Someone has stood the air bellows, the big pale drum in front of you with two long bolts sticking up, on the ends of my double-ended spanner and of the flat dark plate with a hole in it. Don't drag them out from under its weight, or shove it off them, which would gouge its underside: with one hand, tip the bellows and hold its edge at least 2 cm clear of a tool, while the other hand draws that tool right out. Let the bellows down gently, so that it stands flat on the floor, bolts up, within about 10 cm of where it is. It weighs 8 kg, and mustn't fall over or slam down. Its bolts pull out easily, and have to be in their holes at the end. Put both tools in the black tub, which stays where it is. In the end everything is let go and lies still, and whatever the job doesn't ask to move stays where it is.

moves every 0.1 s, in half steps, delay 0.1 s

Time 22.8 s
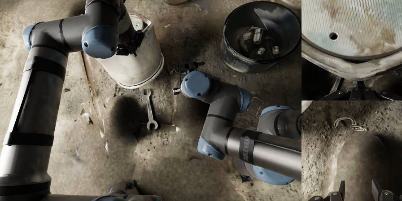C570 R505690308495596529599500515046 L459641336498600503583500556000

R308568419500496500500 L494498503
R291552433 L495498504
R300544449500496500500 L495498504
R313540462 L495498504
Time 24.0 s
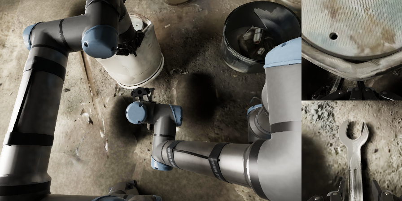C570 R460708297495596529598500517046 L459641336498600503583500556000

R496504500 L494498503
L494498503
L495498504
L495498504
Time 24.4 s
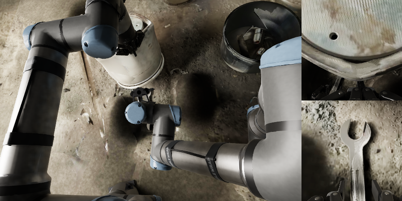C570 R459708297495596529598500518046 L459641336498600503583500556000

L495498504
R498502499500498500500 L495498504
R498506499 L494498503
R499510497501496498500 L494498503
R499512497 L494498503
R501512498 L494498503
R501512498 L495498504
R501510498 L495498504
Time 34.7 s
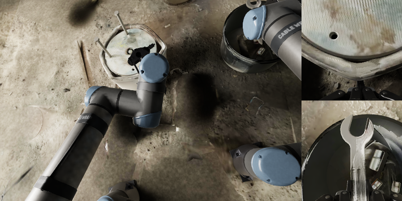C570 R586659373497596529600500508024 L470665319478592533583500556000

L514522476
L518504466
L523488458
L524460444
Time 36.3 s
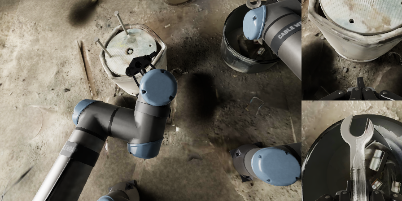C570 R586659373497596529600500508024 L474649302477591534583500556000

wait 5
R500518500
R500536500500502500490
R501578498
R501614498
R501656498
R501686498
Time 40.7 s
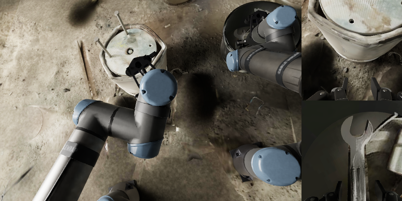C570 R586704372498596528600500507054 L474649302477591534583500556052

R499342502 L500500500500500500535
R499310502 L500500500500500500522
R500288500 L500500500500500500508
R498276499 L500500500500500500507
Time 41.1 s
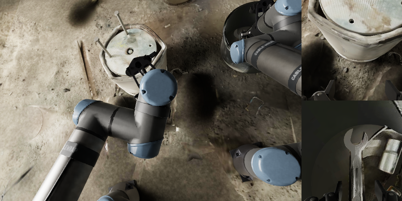C570 R586685373498596528600500507054 L474649302477591534583500556086

R499284497
R499296497
R499334497
R499368497
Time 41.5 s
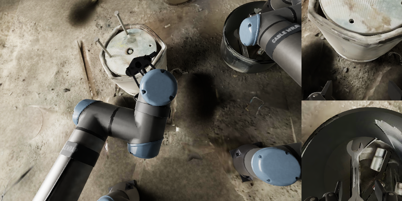C570 R586660373498596528600500507054 L474649302477591534583500556087

R499412497
R499446497
R500470500
R500484500
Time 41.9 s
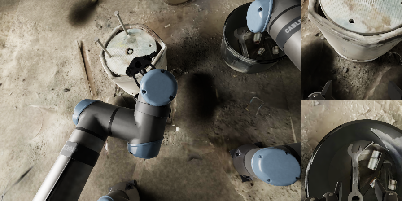C570 R586651373498596528600500507054 L474649302477591534583500556087

R500492500
hold
hold
hold
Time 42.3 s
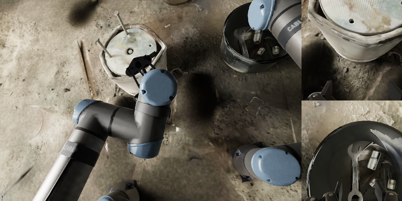C570 R586649373498596529600500507054 L474649302477591534583500556087

hold
hold
hold
hold
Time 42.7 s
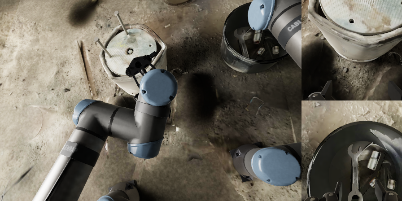C570 R586649373498596529600500507054 L474649302477591534583500556087

hold
hold
hold
hold
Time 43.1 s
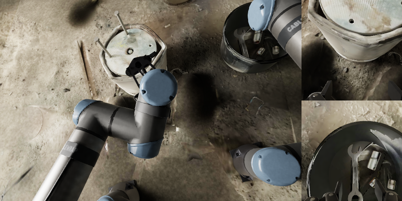C570 R586649373498596529600500507054 L474649302477591534583500556087

hold
hold
hold
hold
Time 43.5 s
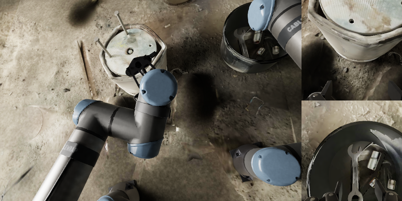C570 R586649373498596529600500507054 L474649302477591534583500556087

done
